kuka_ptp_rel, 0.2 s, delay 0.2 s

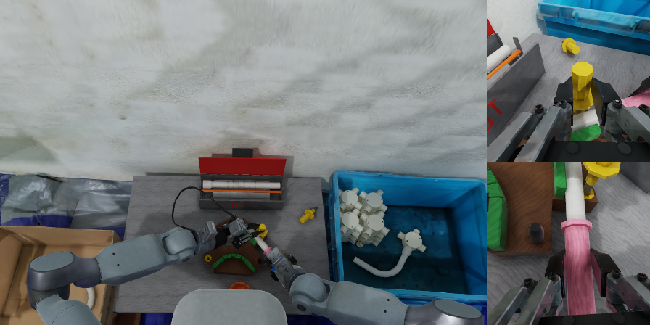R joints -25 30 -58 119 60 -31 37, 386 -138 202, 56 22 -80, 63 -74 24, 26. L joints 11 -49 64 -91 -53 -3 7, 464 -92 265, 34 -84 -42, -93 -37 0, 19. Camera -16 -6 1555, 49 -2 -87, 0 -100 2

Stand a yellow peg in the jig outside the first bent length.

R: GRIP(0.0)
L: PTP_REL {A1 0.36, A2 -0.60, A3 0.15, A4 1.30, A5 0.21, A6 -0.72, A7 0.32}
L: GRIP(0.0)
